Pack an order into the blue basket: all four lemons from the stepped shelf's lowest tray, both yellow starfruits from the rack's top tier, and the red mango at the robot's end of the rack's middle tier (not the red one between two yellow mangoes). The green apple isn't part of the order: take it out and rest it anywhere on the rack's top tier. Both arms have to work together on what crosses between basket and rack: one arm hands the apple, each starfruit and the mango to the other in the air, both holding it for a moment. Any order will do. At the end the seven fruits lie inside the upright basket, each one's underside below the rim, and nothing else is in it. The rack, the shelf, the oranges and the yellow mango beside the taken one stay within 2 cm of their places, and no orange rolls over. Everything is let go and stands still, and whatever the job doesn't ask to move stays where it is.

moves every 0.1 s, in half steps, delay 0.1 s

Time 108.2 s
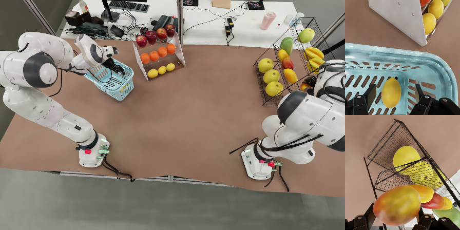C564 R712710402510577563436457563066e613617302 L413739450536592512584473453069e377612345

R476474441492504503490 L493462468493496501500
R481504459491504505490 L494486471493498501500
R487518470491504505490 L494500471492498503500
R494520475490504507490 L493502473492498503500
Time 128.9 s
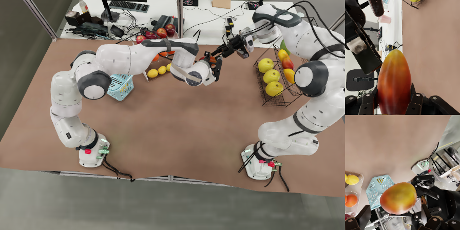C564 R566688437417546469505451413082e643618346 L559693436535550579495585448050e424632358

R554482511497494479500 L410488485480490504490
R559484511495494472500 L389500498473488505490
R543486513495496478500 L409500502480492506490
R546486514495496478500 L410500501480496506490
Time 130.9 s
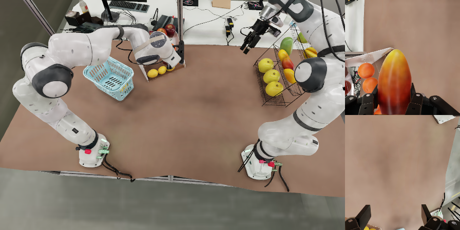C564 R608681441460582460486452414082e646621351 L502701442516586549501550413050e395614347

R542494524497500477500 L422502502488498501490
R550494525497500472500 L411504503487498500490
R536494523498500479500 L428500504491498500490
R535492525499500478500 L423502505493498501490
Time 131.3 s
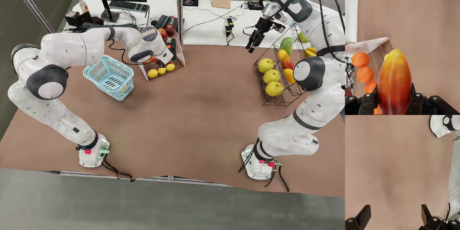C564 R617681441470586459482453414082e646622354 L491703444514589543503544410050e392613344

R539492525498500475500 L422502502493498501490
R548492524497500472500 L411506501490498502490
R533494524498500479500 L429502501493500501490
R535494525498500479500 L425500501493500501490
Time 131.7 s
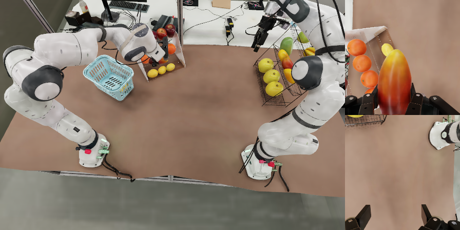C564 R624679442482589458477455414082e646623356 L480705447513591539504539408049e388612342

R539494525499500478500 L420502501491500500490
R547492526499500473500 L410504501490498502490
R533494524499500478500 L426500499492498503490
R533494524499502478500 L424500498492498503490
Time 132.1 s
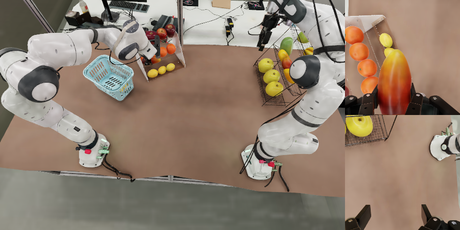C564 R634678443495590457472457414082e646625359 L466707449511593535506534406049e385611339

R537494526500502476500 L421502495492500503490
R547492526499502473500 L411504497492498503490
R533494524500502480500 L427500495493500501490
R532494526500502480500 L426500495493500501490
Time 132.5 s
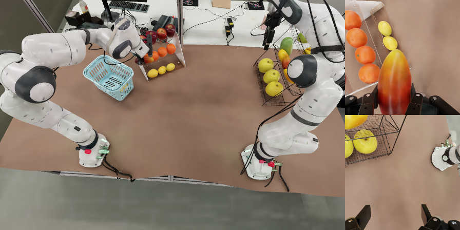C564 R640677444505590456467460415082e645626361 L456708450510594532507531405049e383611337

R537494526499500478500 L422500493493500501490
R546494525499500473500 L410502494493498501490
R530496525500500480500 L429500492
R532496526498500479500 L426500493495500502490
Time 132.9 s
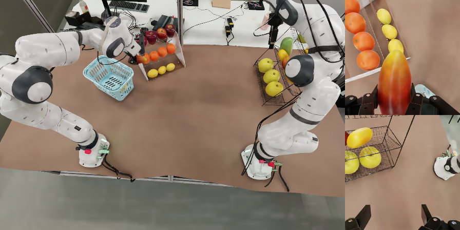C564 R648676445515588455462464415082e644628363 L445710452509595529509528404049e380611335

R539494525499500478500 L423500491495500502490
R547492526499500473500 L414500492493500501490
R532496526500500480500 L431498493
R533496524498500481500 L429498492
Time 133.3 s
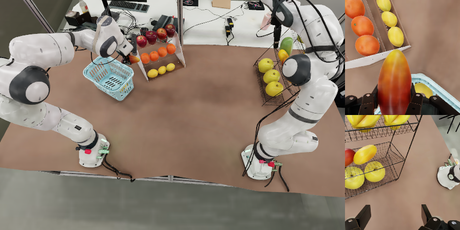C564 R656675446526585454457468416082e644630366 L433712452508596526510526404049e378610333

R538494524498498479500 L425498490496500500490
R547492526498498475500 L415500490
R533496524498498481500 L432498489
R535496525498498481500 L430496490
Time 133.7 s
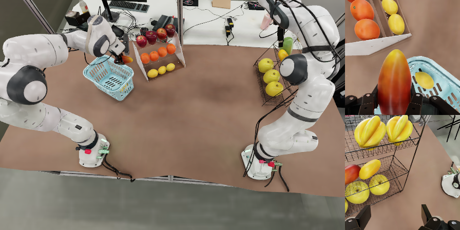C564 R664673447536580452452472417082e643632368 L421713453507597525511524403049e376610331

R539494526497498479500 L426498488496500498490
R547492526496496476500 L415498490
R533496524497496483500 L432496489
R533496524495496482500 L432496489
